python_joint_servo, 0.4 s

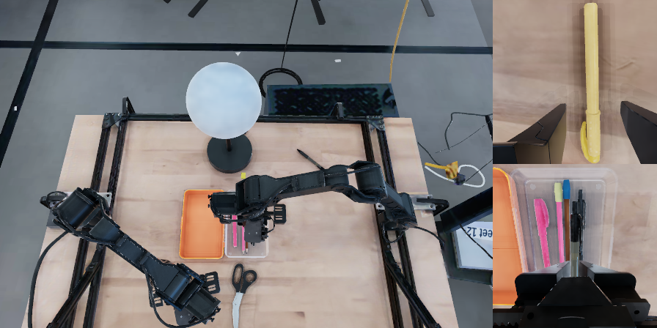R joints 2 128 105 -67 0 -87, -20 -21 75, 0 1 -100, 0 -100 -1, 9. L joints -35 118 79 -51 -1 44, -211 152 36, 1 -1 -100, -21 98 -1, 39. Camera -295 6 1051, 42 -1 -91, 1 -100 1
right.servo_j([0.041, 2.230, 1.832, -1.164, -0.003, -1.516])
right.gripper.move(0.009)
left.servo_j([-0.611, 2.051, 1.381, -0.893, -0.012, 0.765])
left.gripper.move(0.039)

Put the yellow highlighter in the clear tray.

right.servo_j([0.030, 2.239, 1.851, -1.173, -0.003, -1.526])
right.gripper.move(0.000)
